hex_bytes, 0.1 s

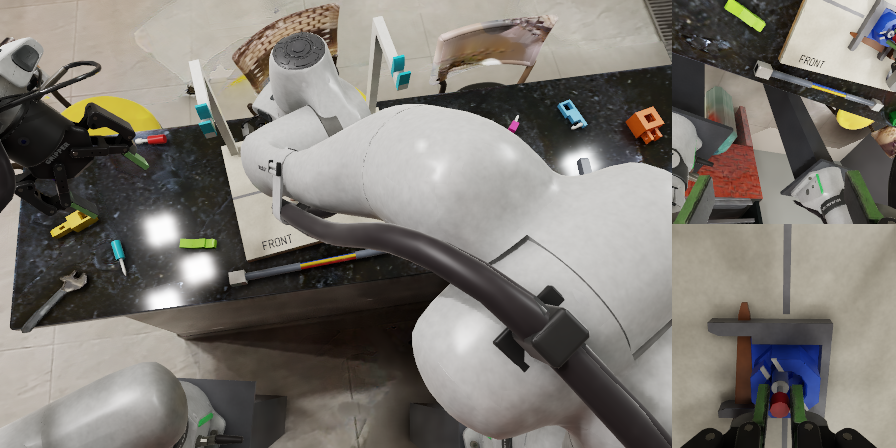R -54 837 403, 0 100 0, -27 0 96, 14. L -303 595 255, 41 90 -15, 74 -23 64, 85. Camera 917, -1 95 32, 100 1 0

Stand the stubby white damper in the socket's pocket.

800800800800800800FFF80080080080080080001B
